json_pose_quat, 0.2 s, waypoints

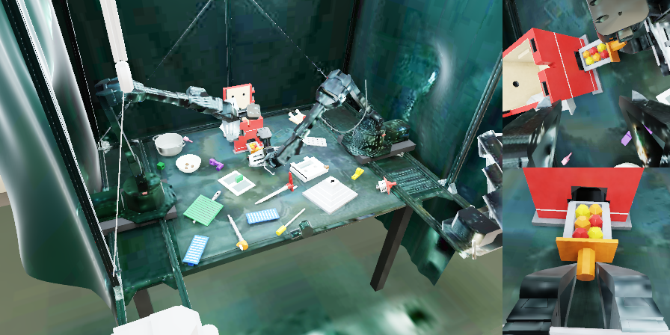R 97 -13 31, 86 1 -51, 3 -100 3, 15. L 90 76 193, 40 -54 -74, -78 22 -59, 55. Camera -1021 484 936, 73 -30 -62, -38 -93 0
{"right": {"position": [0.097, -0.013, 0.031], "rotation": [0.004, 0.867, 0.020, 0.497], "gripper": 0.015}, "left": {"position": [0.090, 0.076, 0.193], "rotation": [0.023, -0.509, 0.781, -0.361], "gripper": 0.055}}

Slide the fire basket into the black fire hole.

{"right": {"position": [0.101, -0.013, 0.031], "rotation": [0.002, 0.867, 0.019, 0.498], "gripper": 0.000}}
